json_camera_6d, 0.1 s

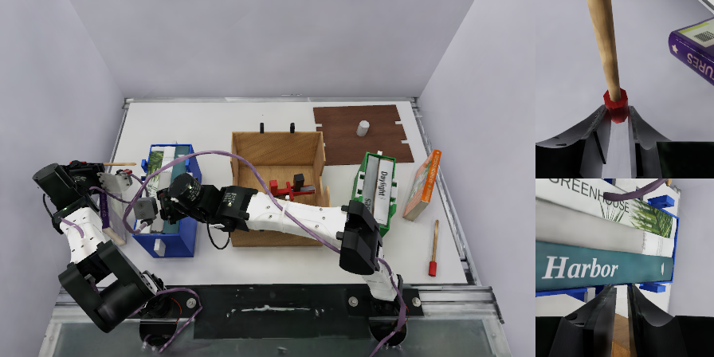R -227 30 816, -74 -13 66, -9 -96 -28, 10. L -518 -33 890, -19 -54 82, 2 83 56, 19. Camera 944, 0 -51 -86
{"right": {"position": [-0.227, 0.030, 0.816], "rotation": [-0.669, 0.262, -0.695, -0.085, -0.957, -0.278], "gripper": 0.010}, "left": {"position": [-0.518, -0.033, 0.890], "rotation": [0.982, -0.119, 0.144, 0.019, 0.831, 0.556], "gripper": 0.019}}

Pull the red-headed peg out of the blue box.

{"right": {"position": [-0.187, 0.004, 0.806], "rotation": [-0.707, 0.072, -0.703, 0.073, -0.982, -0.174], "gripper": 0.015}, "left": {"position": [-0.516, -0.046, 0.868], "rotation": [0.983, -0.122, 0.141, 0.024, 0.833, 0.553], "gripper": 0.000}}
